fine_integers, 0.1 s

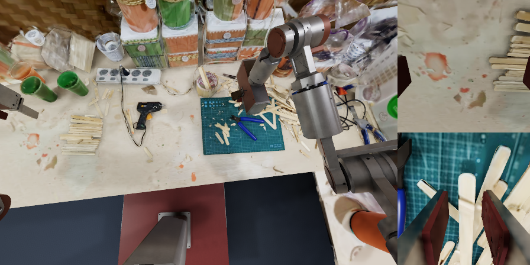R 534 -293 25, -1 1 -100, 99 15 -1, 24. L 460 420 121, -4 0 -100, 2 -100 0, 84. Camera 259 -109 609, 27 -3 -96, -2 -100 3
53366,-29289,2517,-20411,-23728,-1,2412,45961,42045,12063,31367,284,-658,8400

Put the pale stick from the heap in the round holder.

53361,-29284,2399,-20391,-23731,17,0,45986,42260,11986,31367,284,-657,8400
